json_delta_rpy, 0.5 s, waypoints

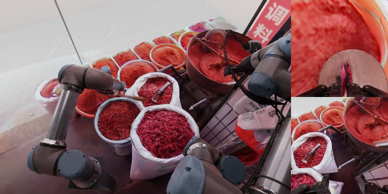R 396 -361 720, 43 6 -90, 6 -100 -4, 58. L 736 366 32, 0 0 -100, 22 -97 0, 11. Camera -133 48 1297, 55 0 -84, 3 -100 3

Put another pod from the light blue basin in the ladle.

{"right": {"position": {"x": -0.1, "y": 0.0, "z": 0.0}}, "left": {"position": {"x": -0.1, "y": 0.0, "z": 1.6}, "grip": 0.23}}
